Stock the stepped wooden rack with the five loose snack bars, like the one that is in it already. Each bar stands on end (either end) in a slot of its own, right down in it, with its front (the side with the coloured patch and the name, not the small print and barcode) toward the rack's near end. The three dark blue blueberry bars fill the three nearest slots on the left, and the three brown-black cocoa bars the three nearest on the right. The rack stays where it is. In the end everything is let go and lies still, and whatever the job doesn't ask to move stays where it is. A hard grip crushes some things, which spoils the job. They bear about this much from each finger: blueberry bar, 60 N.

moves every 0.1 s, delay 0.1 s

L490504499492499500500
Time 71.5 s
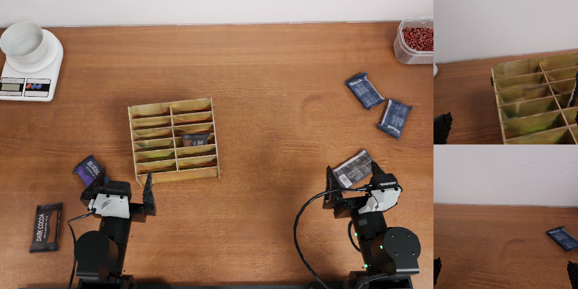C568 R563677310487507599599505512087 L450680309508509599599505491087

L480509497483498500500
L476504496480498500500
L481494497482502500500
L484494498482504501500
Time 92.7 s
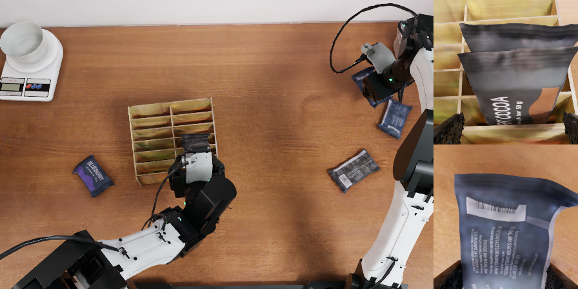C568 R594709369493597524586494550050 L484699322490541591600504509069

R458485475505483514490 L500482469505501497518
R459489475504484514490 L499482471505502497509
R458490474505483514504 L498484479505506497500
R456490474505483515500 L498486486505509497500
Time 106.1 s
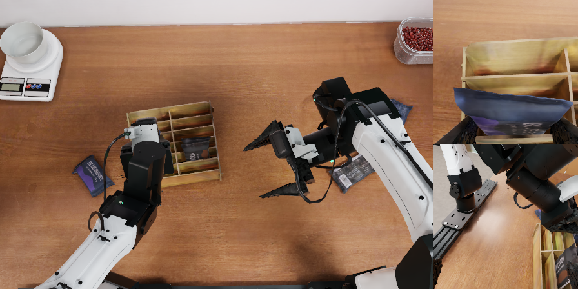C568 R512661300409531474471495595086 L457693332488552584599503513048

L500512497501501499500
L501513497
L501513497500502500500
L501514496
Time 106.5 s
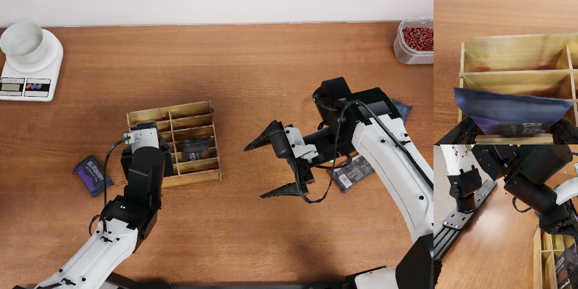C568 R512661300409531474471495595086 L457695332489548587599500513048

L500514496497502501500
L501513495496502501500
L501513495496502501500
L502513495495502501500
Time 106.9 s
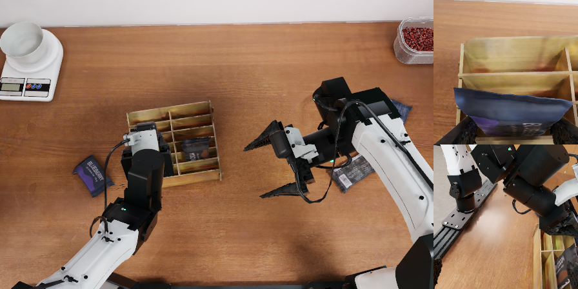C568 R512661300409531474471495595086 L457695332489547588599499513048

L501513495495502502500
L501512495495502502500
L501512496495502501500
L501512496496502501500
L501510496496502501500
L501509496496501501500
L501507497497501501500
L501507497
L500505497
L500505497
L500505498
L500505498
L500505498
L501504498
L501505497
L501505498
L500504498
L500505498
L500498499
L500492501
L499490505
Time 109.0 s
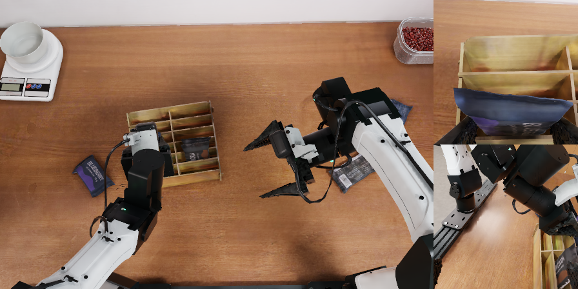C568 R512661300409531474471495595086 L457695332489548587599500513048

L499491509
L499486512
L499480514
L499468513504500500500
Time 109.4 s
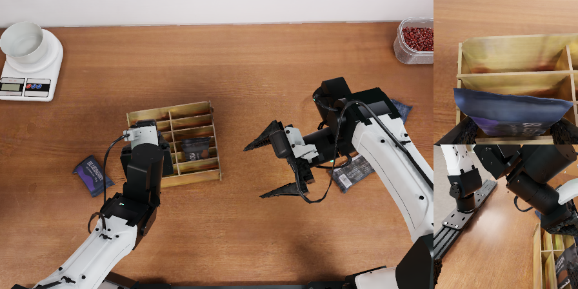C568 R512661300409531474471495595086 L457695333490553584599501512048

L498459511505500500500
L498449510507499500500
L499439512509499499500
L501427510512499498500
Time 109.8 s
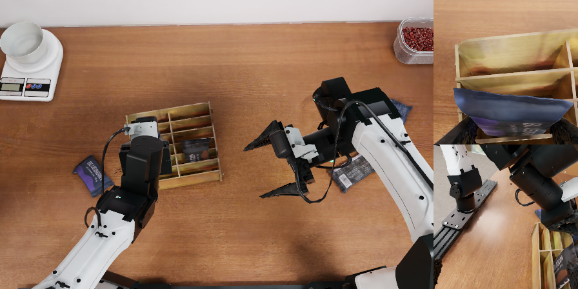C568 R512661300409531474471495595086 L457694331489562578599505509048

L502428514516498496500
L503419512519498495500
L505419502518497496500
L504425503518496496500
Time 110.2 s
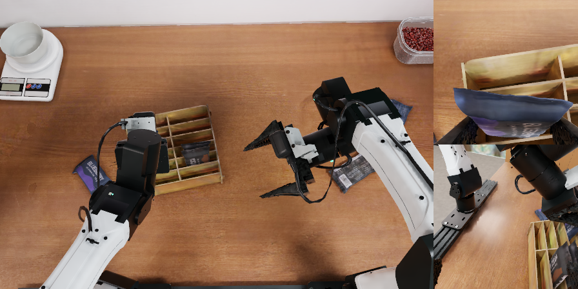C568 R512661300409531474471495595086 L457686329489564576599507508048

L505423497519495495500
L501441502517494495500
L499452508519494494500
L497458512517494494500
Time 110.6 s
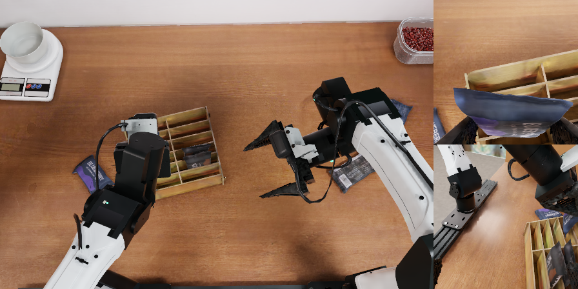C568 R512661300409531474471495595086 L459680326490562578599507507048

L497468510515495495500
L496474508513495496500
L496477508513495496500
L496472509513495496500
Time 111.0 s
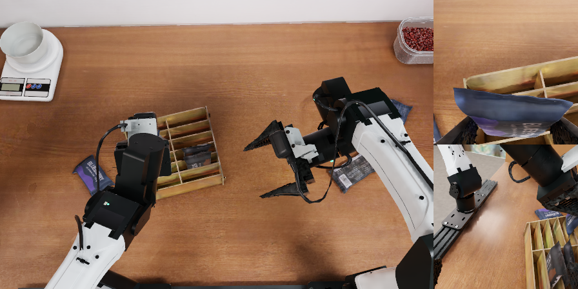C568 R512661300409531474471495595086 L459681326490559580600506508048

L496472509513495496500
L496473510513495496500
L496476509512495496500
L497476510512495497500
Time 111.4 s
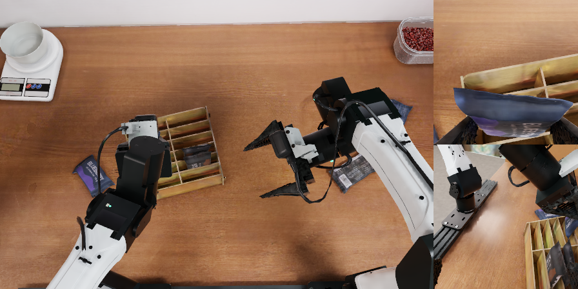C568 R512661300409531474471495595086 L459682326490559580600505508048

L497474510512496497500
L497472510512495497500
L497470509512496497500
L497468510512496497500
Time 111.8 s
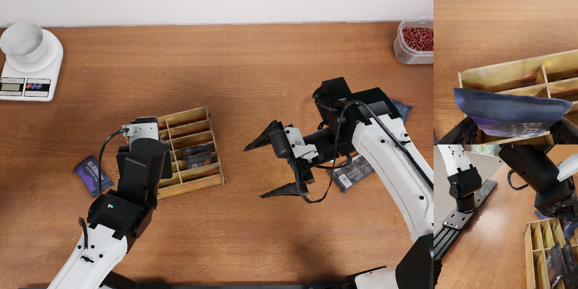C568 R512661300409531474471495595086 L459684327490559580600505508048

L497468510512495497500
L498468510512496496500
L497471508510496497500
L498474506509497497500
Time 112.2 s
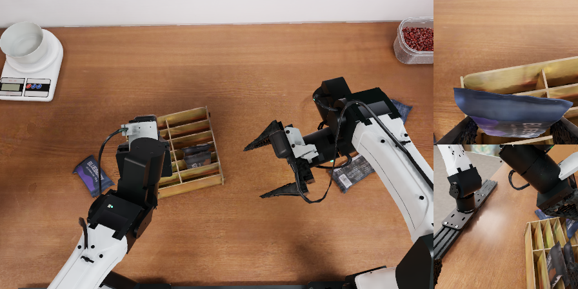C568 R512661300409531474471495595086 L458682327490556582599504510048

L499477506507498498500
L500483505505498498500
L500491503
L500499500
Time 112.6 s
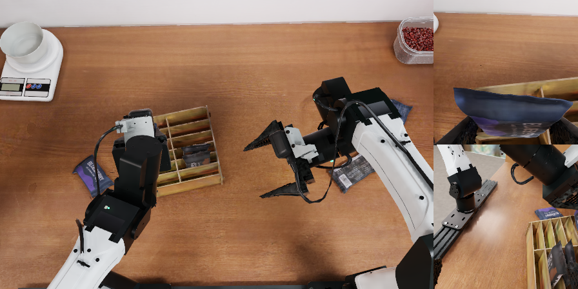C568 R512661300409531474471495595086 L458676329488550586599501513048

hold
L501502499
L501502499
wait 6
L502495492
L503488484500499500500
L504480480501497500500
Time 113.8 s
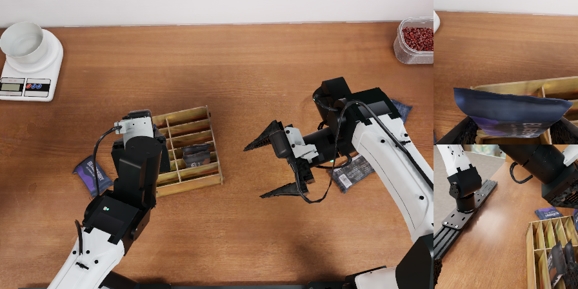C568 R512661300409531474471495595086 L458676326488553584599502512048

L503473481503495499500
L501475483503494499500
L499479484503494499500
L498491491503494499500
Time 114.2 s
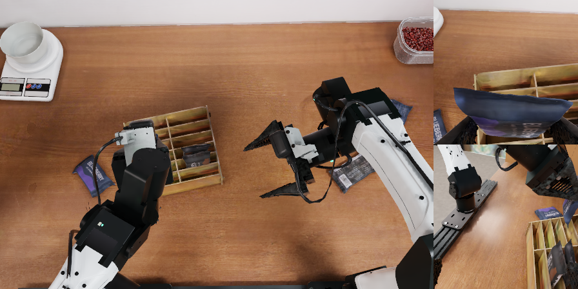C568 R512661300409531474471495595086 L460670319487552584599502514048

L497502498503495500500
L496505501501496501500
L496513500
L497518499
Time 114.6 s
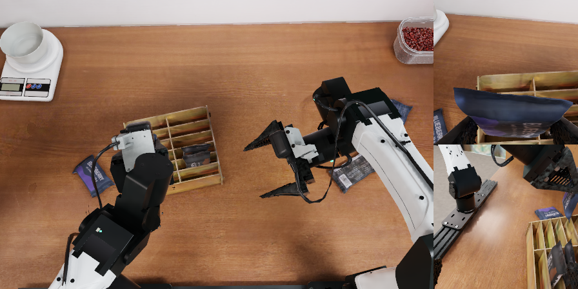C568 R512661300409531474471495595086 L460667319485549586599499517048

L497521499498499502500
L497518499498499502500
L497517499498499503500
L497517499498500502500
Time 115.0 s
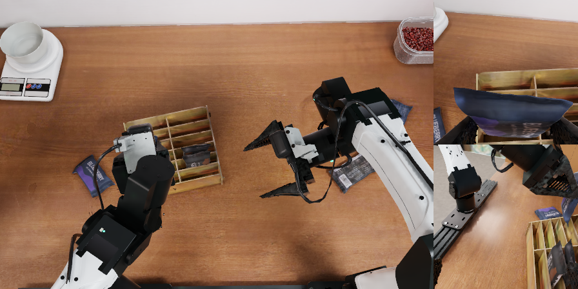C568 R512661300409531474471495595086 L460670319485549586599499517048

L497519499497499503500
L498519499497500503500
L498516499497500503500
L498515498497500503500
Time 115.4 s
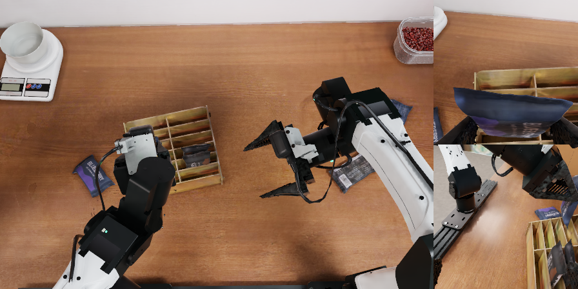C568 R512661300409531474471495595086 L460672319486548586598499517048

L498514498497500503500
L498514499497500503500
L498513499497500503500
L498512499497500503500
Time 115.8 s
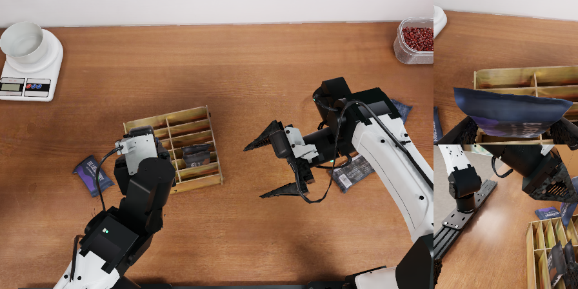C568 R512661300409531474471495595086 L460673319486548586599499517048

L498511499497500503500
L498507499
L499504500
hold
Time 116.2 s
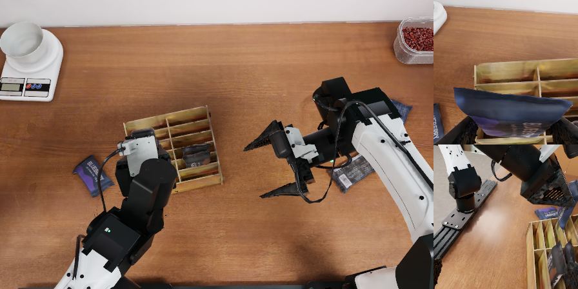C568 R512661300409531474471495595086 L460675319485550585599501517048

hold
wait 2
L498504501499499501500
L498508502498499501500
L497511503497498502500
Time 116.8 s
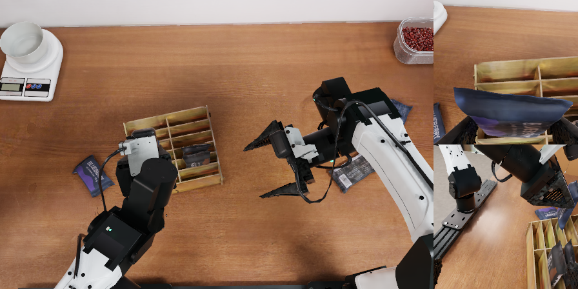C568 R512661300409531474471495595086 L460677319484551584598502517048

L497512503496498502500
L498512504496498502500
L498512504496498502500
L499512505497499502500
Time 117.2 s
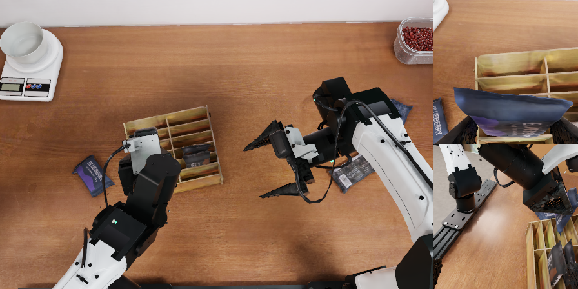C568 R512661300409531474471495595086 L459681320481555581598507518048

L499511505497499502500
L499512505497499502500
L499513505496499502500
L499513506498500501500
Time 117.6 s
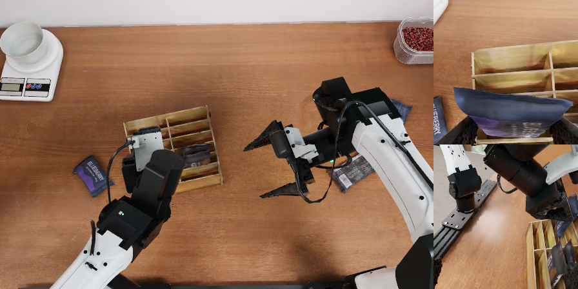C568 R512661300409531474471495595086 L459685322479557579598510519048

L499512506500501499500
L499512506501502498500
L500513506501504498500
L501513506501505498500
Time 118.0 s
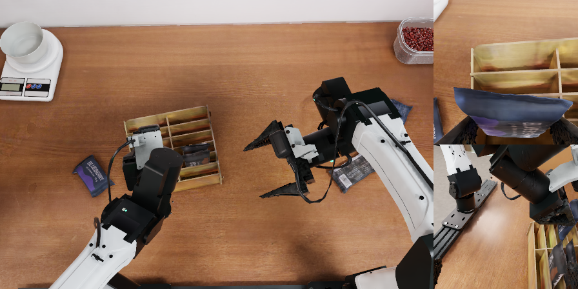C568 R512661300409531474471495595086 L458688325479555581598508520048

L502514505501506498500
L502514506501506498500
L503514506501506498500
L503513505500506498500
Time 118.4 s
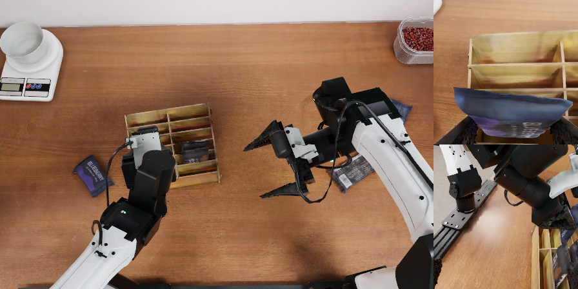C568 R512661300409531474471495595086 L457691327482552583598505518048

L503511504500505498500
L503509504500505498500
L503508505501505498500
L503508505501505497500
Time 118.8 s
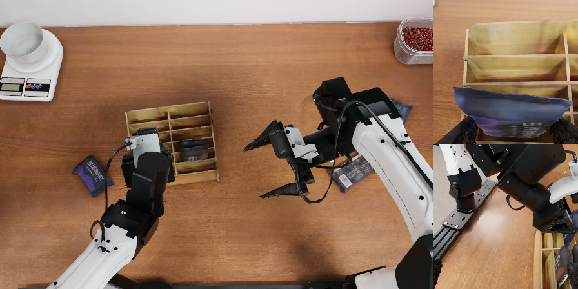C568 R512661300409531474471495595086 L457695328486551585599503514048

L504509504501505497500
L504507502500504498500
L505504501499503499500
L504502501499503499500
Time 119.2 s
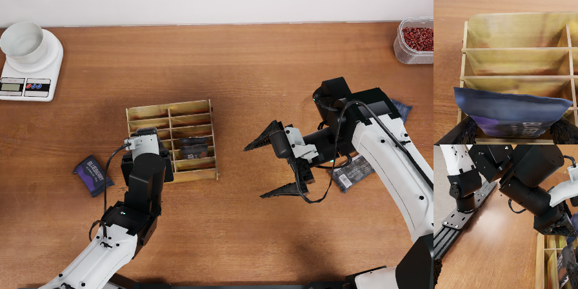C568 R512661300409531474471495595086 L457697329488550586599502513048

L504501501500503498500
L504500501
L505501500
L504501500
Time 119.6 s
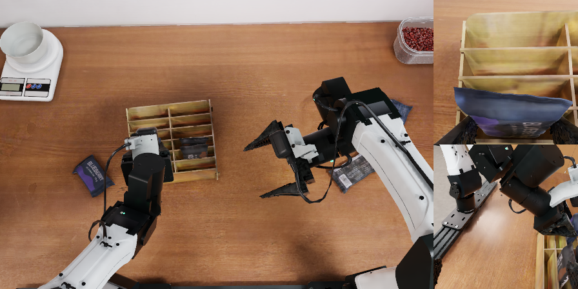C568 R512661300409531474471495595086 L457697330489550586599502511048

L502500500
hold
hold
hold
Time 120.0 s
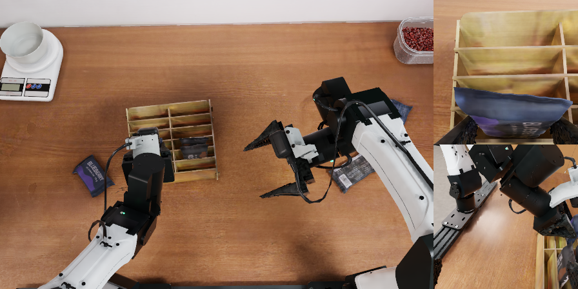C568 R512661300409531474471495595086 L458697330491550586600501510048

hold
L500500500500499501521
L500500500500499501521
L500499500500499500512
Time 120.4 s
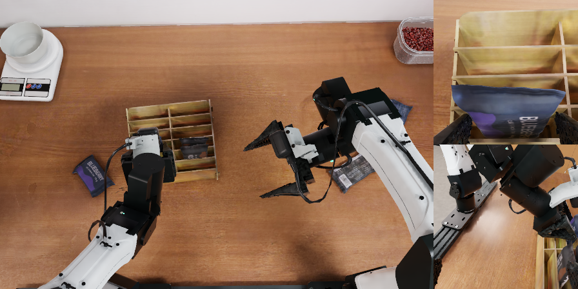C568 R512661300409531474471495595086 L458697330491550586600501510068

hold
hold
hold
L501494486
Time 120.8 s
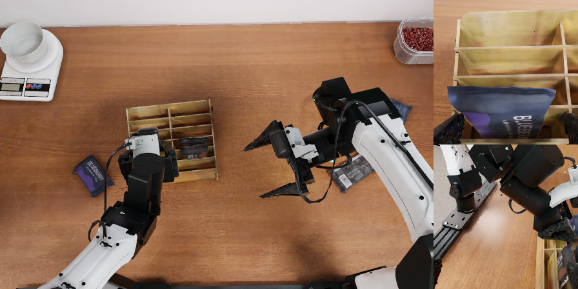C568 R512661300409531474471495595086 L458697330491550586599501510069

L502489472
L503484473
L498483472501497497518
L492489466495495496518
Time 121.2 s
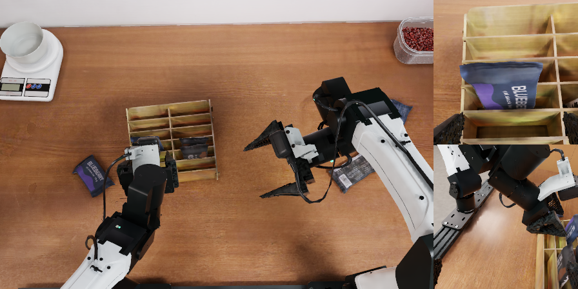C568 R512661300409531474471495595086 L458695320490553584599503510078

L494487475497496495508
L489482491496493490500
L482484498490492489500
L477487499486491486500
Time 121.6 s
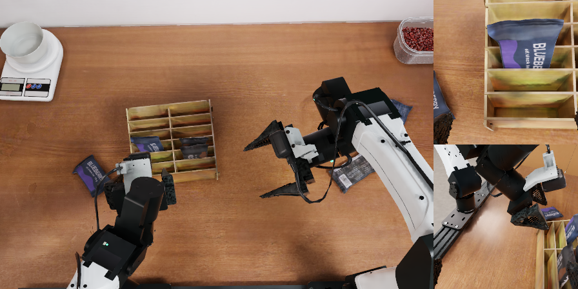C568 R512661300409531474471495595086 L451694311485564575598503518086

L480488500485493484500
L483492501484495484500
L484494502484496484500
L484495505484497484500
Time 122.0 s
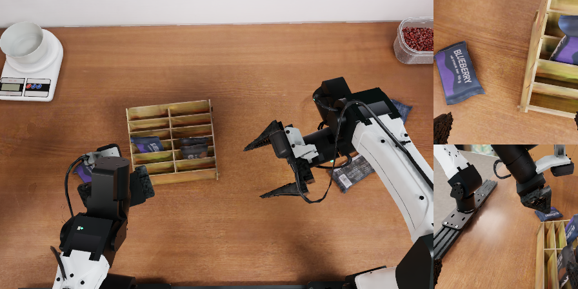C568 R512661300409531474471495595086 L440694309483580557594496533086

L484496508484498485500
L483497512484498485500
L482499514484498485500
L479499519485497486500
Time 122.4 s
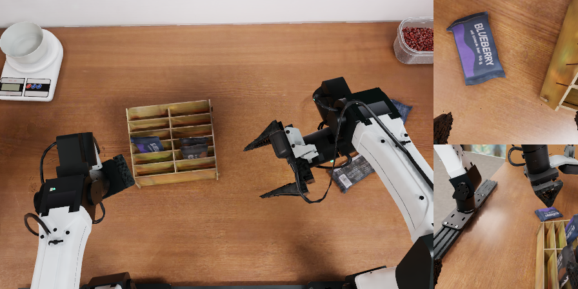C568 R512661300409531474471495595086 L431696309491594533590493544086

L478502521485496487500
L477505524485495487500
L475506526485494488500
L474508528485494488500
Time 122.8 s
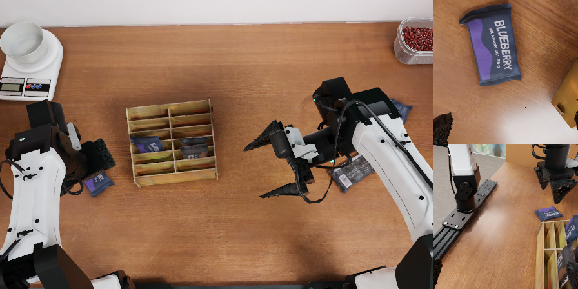C568 R512661300409531474471495595086 L422699314502600509585494553086

L473509529485493488500
L482505523492495492500
L484505521493495493500
L486503518492495492500
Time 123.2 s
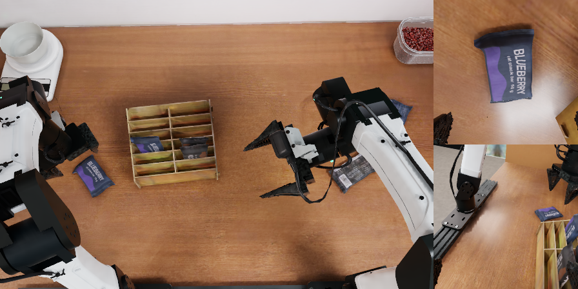C568 R512661300409531474471495595086 L415703320510599492581496559086

L483507520492494492500
L489508514495495494500
L494508510497496495500
L497507507498497496500
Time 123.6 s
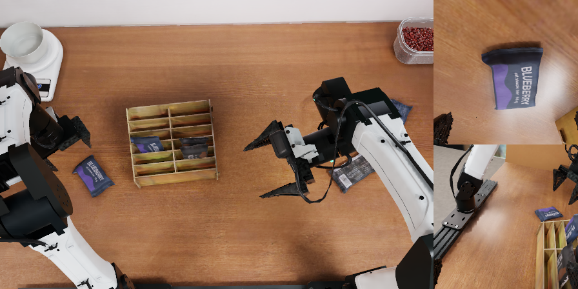C568 R512661300409531474471495595086 L410705324515597483579498562086

L498509506498496496500
L499508504499496496500
L501506503500497497500
L501506502501497497500
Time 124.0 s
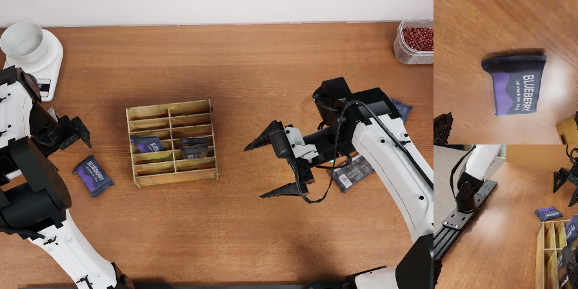C568 R512661300409531474471495595086 L410708325517597481578499563086

L503508501501497497500
L504510498500497497500
L505510497499497497500
L504506498499497497500
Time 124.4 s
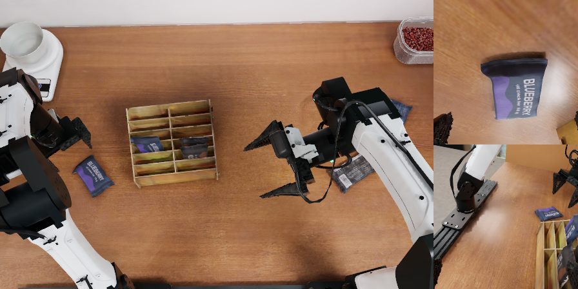C568 R512661300409531474471495595086 L410710325517597481578499563086

L504504499500498497500
L504504499500498497500
L504504499500498497500
L504503499500498497500
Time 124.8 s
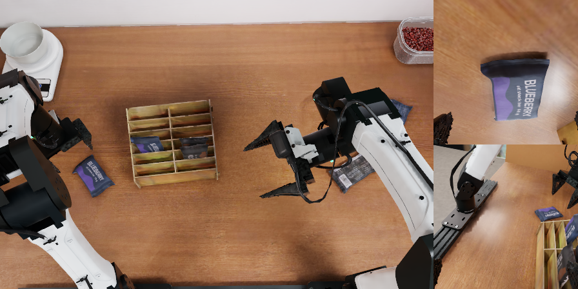C568 R512661300409531474471495595086 L410710324517597481577499563086

L503502500500498497500
L502502500
hold
hold
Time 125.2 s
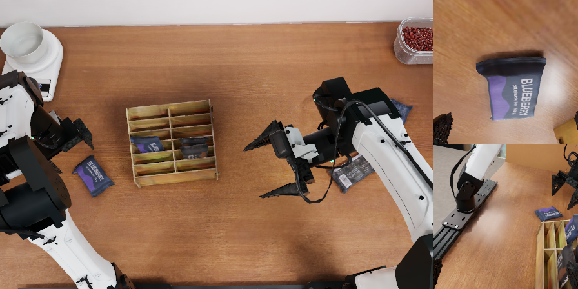C568 R512661300409531474471495595086 L411710325519596482576496564086

hold
hold
hold
hold
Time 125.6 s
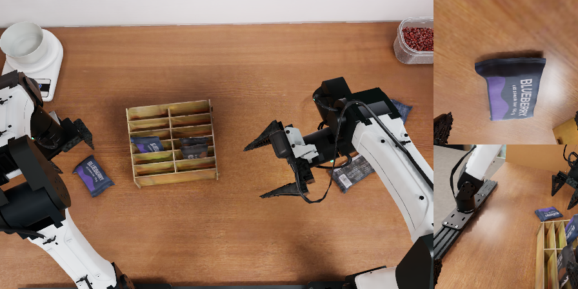C568 R512661300409531474471495595086 L411711324520596482576496565086

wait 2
L500510499496500499500
L502521499493499497500
L502525500492499497492
L502520502494500498492
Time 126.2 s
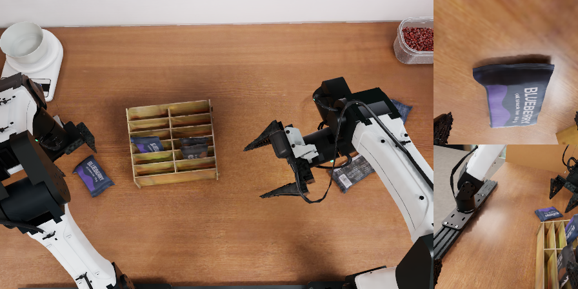C568 R512661300409531474471495595086 L412718323524594474576499565082

L501512504
L501508505500500501500
L502508503500501501500
L504511499498501500500
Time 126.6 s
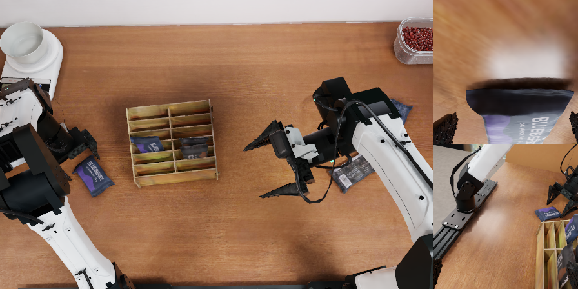C568 R512661300409531474471495595086 L412722323525593472575500566079

L504509499
L503506499
L503506499
L503506498
L503506498
L503506498
L503506498498501500465
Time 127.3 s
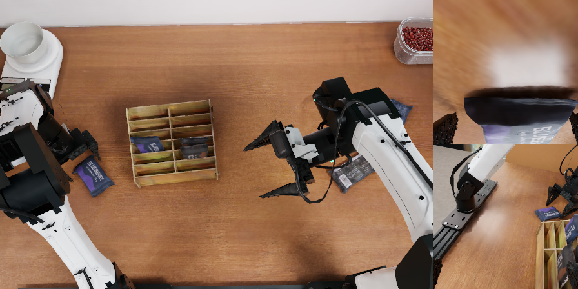C568 R512661300409531474471495595086 L412723322525593472575500566078

L503506498498501500465
L503506498498501500483
L503506498498501500488
L503505498498501500488
